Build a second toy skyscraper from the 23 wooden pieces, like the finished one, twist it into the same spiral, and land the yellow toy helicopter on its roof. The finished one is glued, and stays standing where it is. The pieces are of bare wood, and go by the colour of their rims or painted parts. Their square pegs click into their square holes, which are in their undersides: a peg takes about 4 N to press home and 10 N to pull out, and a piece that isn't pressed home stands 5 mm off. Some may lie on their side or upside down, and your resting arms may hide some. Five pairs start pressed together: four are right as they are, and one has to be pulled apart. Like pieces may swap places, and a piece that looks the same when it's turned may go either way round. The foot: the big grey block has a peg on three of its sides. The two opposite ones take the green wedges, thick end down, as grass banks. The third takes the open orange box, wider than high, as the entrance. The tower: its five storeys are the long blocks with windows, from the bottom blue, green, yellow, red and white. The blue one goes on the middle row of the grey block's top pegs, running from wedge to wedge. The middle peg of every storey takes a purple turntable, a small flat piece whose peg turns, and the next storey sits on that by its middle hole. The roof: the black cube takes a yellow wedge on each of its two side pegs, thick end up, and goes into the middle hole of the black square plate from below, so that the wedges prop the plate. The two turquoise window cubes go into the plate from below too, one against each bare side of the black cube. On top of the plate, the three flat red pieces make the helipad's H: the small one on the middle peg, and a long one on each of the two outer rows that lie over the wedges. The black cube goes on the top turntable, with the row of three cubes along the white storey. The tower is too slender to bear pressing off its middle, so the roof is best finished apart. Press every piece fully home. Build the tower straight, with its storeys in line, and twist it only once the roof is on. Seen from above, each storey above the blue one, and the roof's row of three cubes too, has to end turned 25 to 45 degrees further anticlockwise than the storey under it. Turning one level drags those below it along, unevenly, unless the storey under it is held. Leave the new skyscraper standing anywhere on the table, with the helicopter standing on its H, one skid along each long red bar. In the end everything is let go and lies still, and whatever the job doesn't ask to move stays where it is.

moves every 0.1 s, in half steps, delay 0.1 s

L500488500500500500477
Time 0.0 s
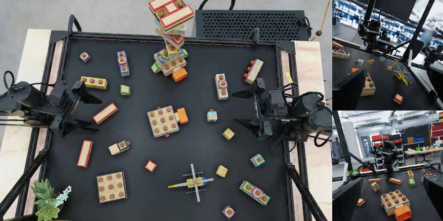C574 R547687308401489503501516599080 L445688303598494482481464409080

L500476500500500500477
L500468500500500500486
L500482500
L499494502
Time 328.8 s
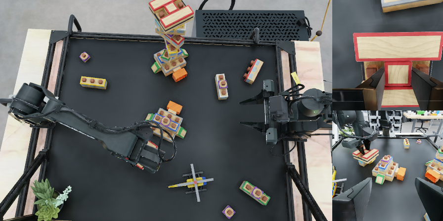C574 R553691304406533505505501600057 L474728280507599509583500445031

L498496501
hold
hold
hold
hold
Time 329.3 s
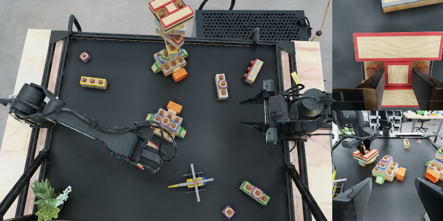C574 R553691304406533505505501600057 L474728280506599510584500445031

L501500498500498500514
hold
hold
L501500498500500500496
hold
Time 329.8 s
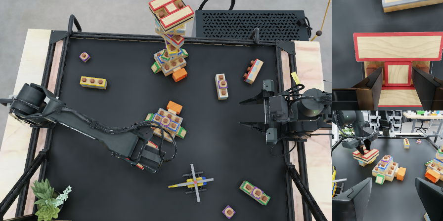C574 R553691304406533505505501600057 L474728280506599510584501445037

hold
hold
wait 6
L499488502
L498476499
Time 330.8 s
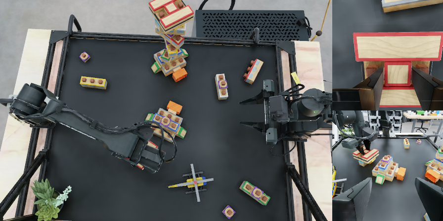C574 R553691304406533505505501600057 L474728280506599510584501446034

L501468498
L501466498
L500480500
L502492501
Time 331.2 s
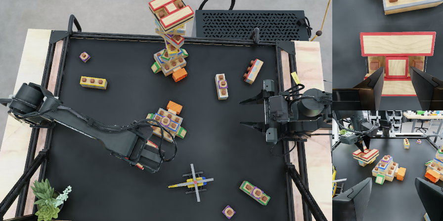C574 R553691304406533505505501600057 L473723280505599510584501446034

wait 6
L500498500
L497490503499504496500
L495478511496508493500
L492470516494512490500
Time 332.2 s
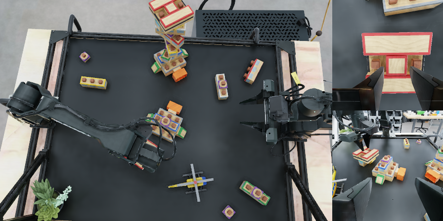C574 R553691304406533505505501600057 L473721280507599509583499445034

L489462518495516486500
L486454523497518481500
L478450527495522478500
L475448531496524474500
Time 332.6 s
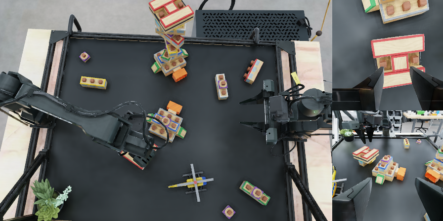C574 R553691304406533505505501600057 L471712284519598504576488436034

L471448534499526473500
L466450537502528469500
L461450537505530466500
L457454536507528465500
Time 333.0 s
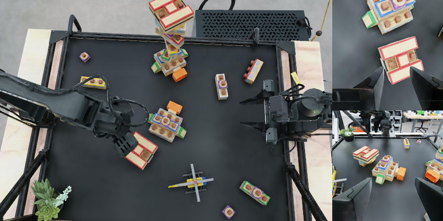C574 R553691304406533505505501600057 L465702291539592497558473423034

L456460534510528463500
L454466534512528462500
L454474534516526463500
L455480530518524461500
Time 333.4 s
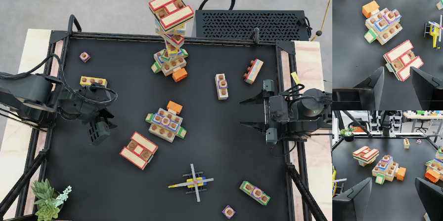C574 R553691304406533505505501600057 L457693298561579493534467412034

L458486526520522462500
L460490525522520462500
L465494522524518463500
L470500519526516465500
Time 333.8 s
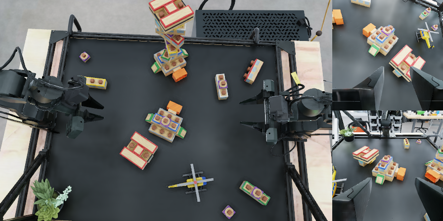C574 R553691304406533505505501600057 L449690304579561493512473404034

L475502516525512469500
L478506515524508473500
L482506512523508477500
L487506509520506480500
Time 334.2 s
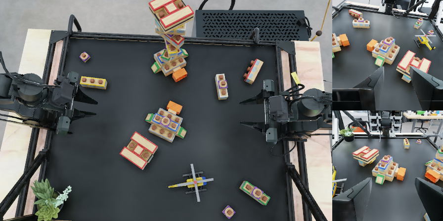C574 R553691304406533505505501600057 L444690307590544494499488401034

L492504508515504483500
L495504505512502487500
L497502503508502492500
L498504501
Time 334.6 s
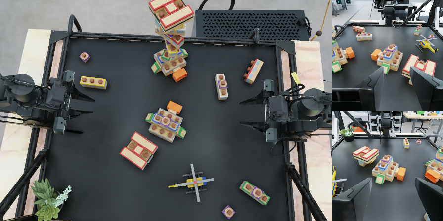C574 R553691304406533505505501600057 L442690308594533495496499400034

hold
hold
hold
hold
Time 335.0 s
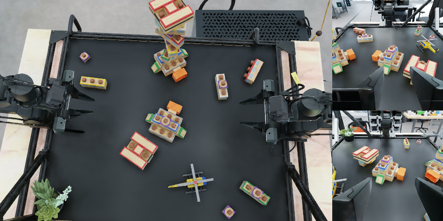C574 R553691304406533505505501600057 L442690308595532495495500400034

R499500498
R498502493505494497500
R496508484511488490500
R494510476516480486500
R495514466522472481500
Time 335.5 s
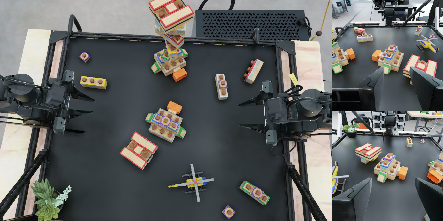C574 R553692302407536501500496600057 L442690308594532495495500400034

R494516461528468478500
R495520449531460477500
R497522448533454476500
R499524442538450475500
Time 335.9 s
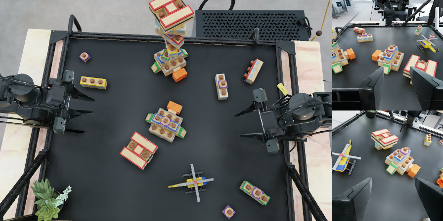C574 R552695294415551488474479594057 L442690308594533495495500400034

R502526436540444475500
R506528431540438475500
R509532432538434475500
R514534429537428477500
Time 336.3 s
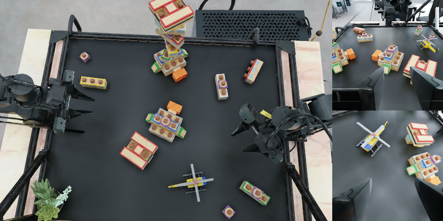C574 R552700282435571473435465567057 L442690308594532495495500400034

R519534428537426479500
R524534430534424480500
R528534431532422481500
R532536434527424482500
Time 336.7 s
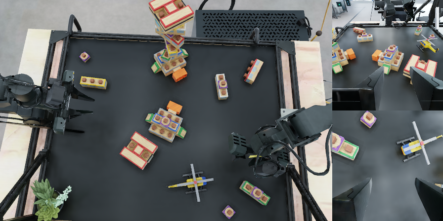C574 R556708268465588466406469515057 L442690308594533495495500400034

R535534437525426482500
R538536442521428483500
R538534448519432484500
R539532454517436484500
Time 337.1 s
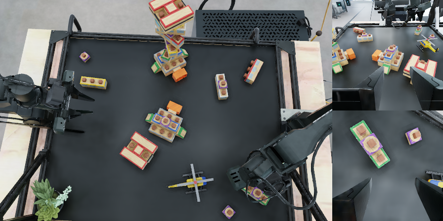C574 R563715255495595471409483462057 L442690308594533495495500400034

R539528461512442485500
R536526466510450486500
R530524471507458487500
R524518477506466491500
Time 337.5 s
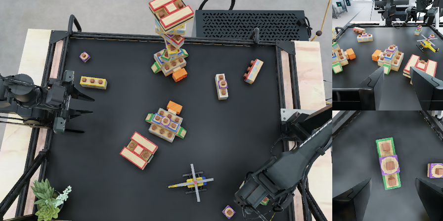C574 R570720248515597480429496429057 L442690308594533495495500400034

R519514484503474495500
R511508490503486497500
R503502497
R501500498
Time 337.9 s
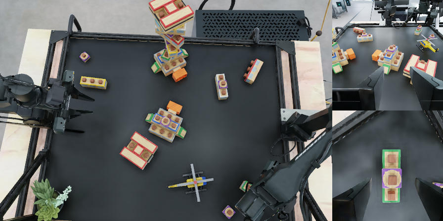C574 R573723245521597485441501419057 L442690308594533495495500400034

hold
hold
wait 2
R500512500
R500524500
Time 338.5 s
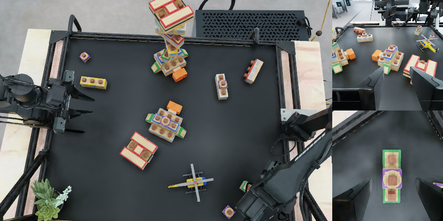C574 R574723245522597486441501419057 L442690308594532495495500400034

R500528500
R501524498
R501514498
R500514500
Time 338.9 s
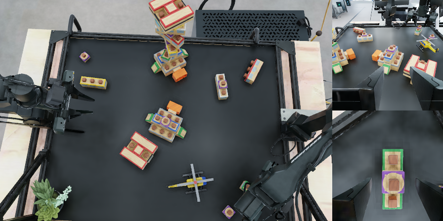C574 R574728245522597486441501419057 L442690308594532495495500400034

R500516500
R500518500
R500516500
R500514500
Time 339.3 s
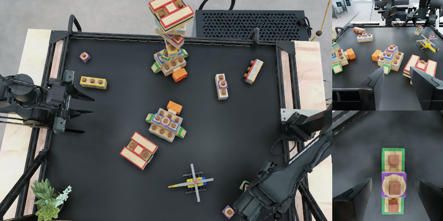C574 R574731245522597486441501419057 L442690308594532495495500400034

R498512499
R500512500
R500512500
R500510500
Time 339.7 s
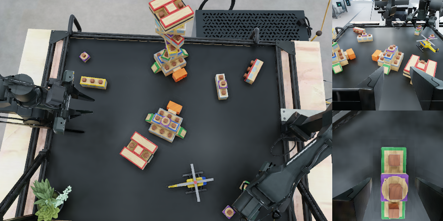C574 R574733245522597486441501419057 L442690308594532495495500400034

R500510500
R500510500
R500510500
R500510500
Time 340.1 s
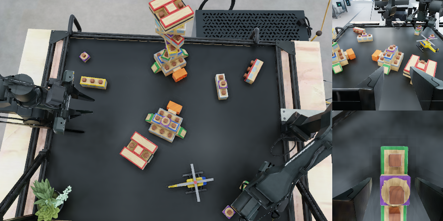C574 R574735245522597486441501419057 L442690308594532495495500400034

R500510500
R500510500
R500510500
R500506500
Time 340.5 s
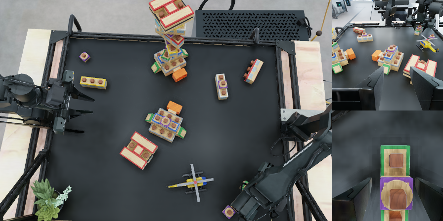C574 R574737245522597486441501419057 L442690308594532495495500400034

R500504500
hold
hold
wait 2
R500500500500500500460
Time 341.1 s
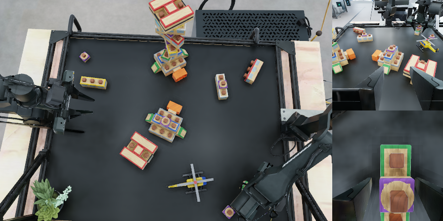C574 R574738245522597486441502419057 L442690308594532495495500400034

R500500500498500499460
R500500500500498500460
R502500501500498500470
R500500500500500500470
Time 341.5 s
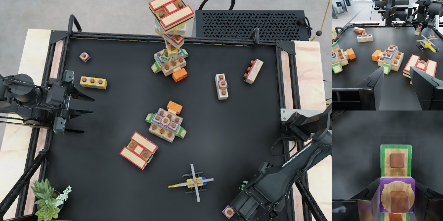C574 R574738245522597486441501419031 L442690308594532495495500400034

R500500500500500500470
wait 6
R500488500
R500476500
R500470500
R498470499
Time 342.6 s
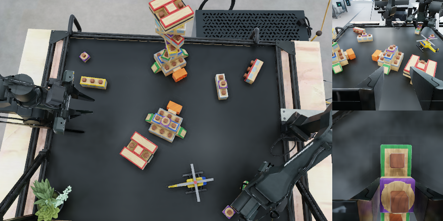C574 R574735245522597486441501419031 L442690308594532495495500400034

R500470500
R499480498
R501480498
R500476500
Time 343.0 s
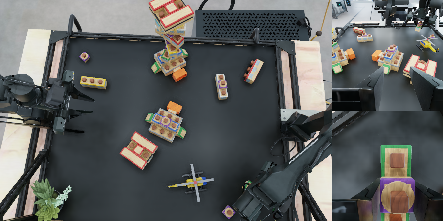C574 R574730245522597486441501419031 L442690308594532495495500400034

R498470499
R500470500
R500470500
R500482500
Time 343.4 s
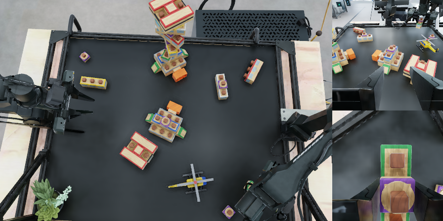C574 R574725245522597486441502419031 L442690308594532495495500400034

R498492499
hold
hold
hold
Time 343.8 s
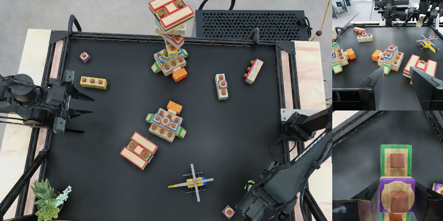C574 R574723245522597486441502419031 L442690308594532495495500400034

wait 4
R498500499
R492500500500508500490
R483498502502516501490
R473496501504524501490
R464496503506530502490
R457496505506536500490
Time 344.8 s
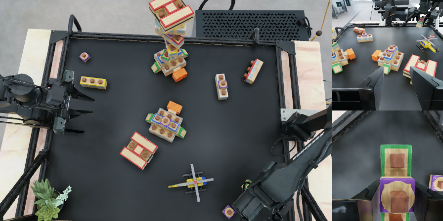C574 R570722245519597485432502426031 L442690308594532495495500400034

R450494508506544500490
R446492511506550502490
R439490513506554502490
R433492518506558502490
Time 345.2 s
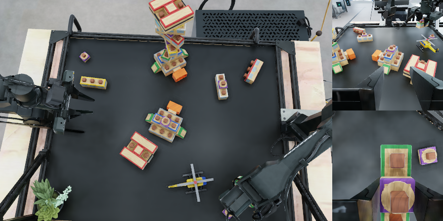C574 R560721247513598484413504451031 L442690308594532495495500400034

R428490523506562502490
R425490528506566502490
R424488532506570502490
R422490540506574502490
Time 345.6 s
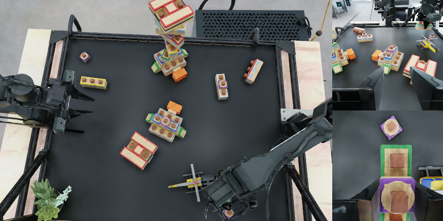C574 R545719251504599485400503493031 L442690308594532495495500400034

R421490543504574501490
R421488550501576502490
R422488554501578502490
R425488559501578504490
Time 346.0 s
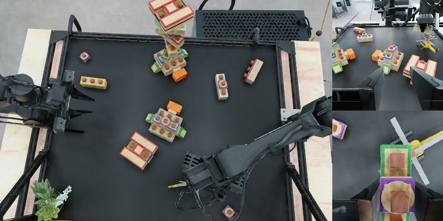C574 R530717260495599488410501544031 L442690308594532495495500400034

R428490564499576504490
R431490567499576504490
R434490570498576506490
R441490569498572506490
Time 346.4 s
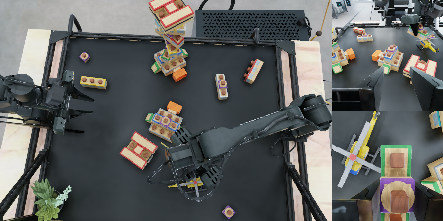C574 R516715273487599494445498584031 L442690308594532495495500400034

R444490572497570505490
R450490572496566507490
R457492569496562507490
R462492569496558507490
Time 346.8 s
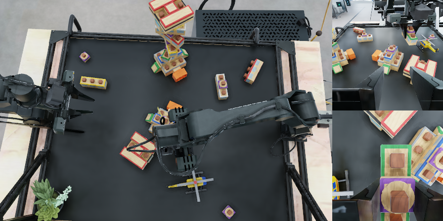C574 R505713287481598501490497599031 L442690308594532495495500400034

R467492564496554507490
R471494556498548506490
R476496552498542506490
R483496543498534506490
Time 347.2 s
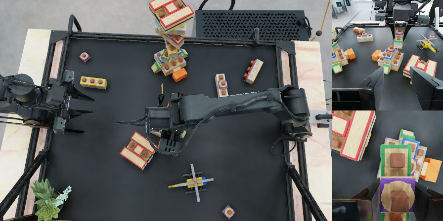C574 R499712299478597508526498597031 L442690308594532495495500400034

R487496536497528503490
R489498526497520503490
R496500515499512502490
R498502506
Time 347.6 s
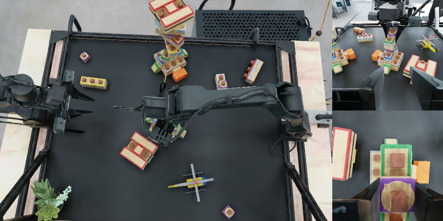C574 R496712305476597511543501590031 L442690308594533495495500400034

hold
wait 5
R500504500
R501508498
R500510500
